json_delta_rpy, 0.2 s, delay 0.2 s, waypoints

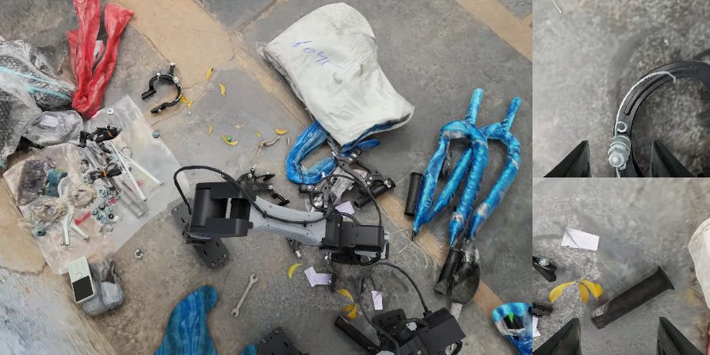R 231 -253 157, 16 -5 -99, -34 -94 0, 47. L 304 -65 66, 30 -28 -91, -68 -73 0, 39. Camera 67 -7 1068, 16 22 -96, 81 -59 0

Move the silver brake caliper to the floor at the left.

{"right": {"position": {"x": -0.9, "y": 0.3, "z": -0.5}, "rotation": {"roll": 0.3, "pitch": 0.2, "yaw": -0.4}, "grip": 0.49}, "left": {"position": {"x": -1.0, "y": 2.9, "z": -19.4}, "rotation": {"roll": 1.0, "pitch": 0.9, "yaw": 0.5}, "grip": 0.41}}
